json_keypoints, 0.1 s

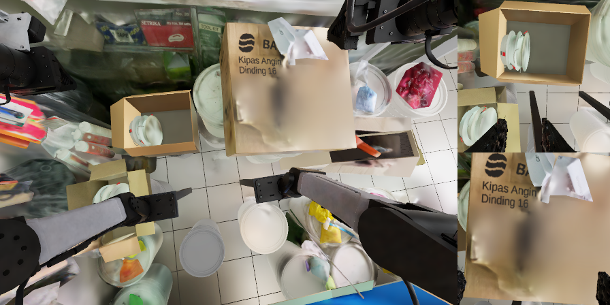R 269 -281 331, 51 -3 -86, -1 -100 3, 94. L 310 295 194, 26 -4 -97, 1 -100 4, 27. Camera 57 -4 568, 14 -10 -98, -15 -99 8
{"right": {"points": [208.6, -277.1, 433.9, 270.2, -224.2, 328.7, 268.8, -338.2, 332.4]}, "left": {"points": [279.5, 299.7, 309.7, 310.6, 271.8, 194.7, 310.3, 318.8, 192.9]}}

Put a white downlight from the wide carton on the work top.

{"right": {"points": [202.1, -275.2, 442.4, 267.8, -223.8, 339.0, 266.3, -337.7, 344.3]}, "left": {"points": [318.2, 317.4, 233.2, 345.7, 284.9, 118.6, 346.9, 331.1, 115.2]}}
